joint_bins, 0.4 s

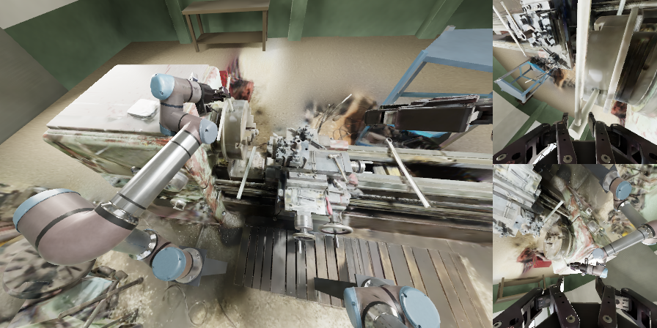R joints 101 -115 72 -98 -53 -4, 280 -99 968, 50 71 -50, -65 69 32, 60. L joints 70 -87 87 -143 -98 -28, 675 304 724, 71 -41 -58, 14 88 -46, 38. Camera 31 77 1162, 54 14 -83, 14 -99 -7

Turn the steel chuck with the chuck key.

128 128 128 128 128 128 175 128 128 128 128 128 128 130
